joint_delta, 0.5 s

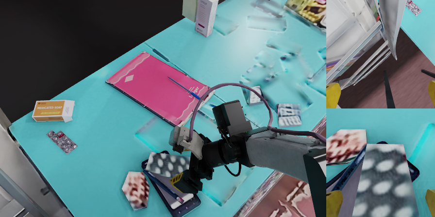R joints 14 121 71 -13 -44 -49, 405 -91 33, 14 76 -64, 97 -24 -7, 90. L joints 12 78 97 -84 6 11, 273 351 307, 43 -1 -90, -1 -100 1, 94. Camera 68 -33 698, 61 -4 -79, -7 -100 0

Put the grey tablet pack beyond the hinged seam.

R501518495529501510501
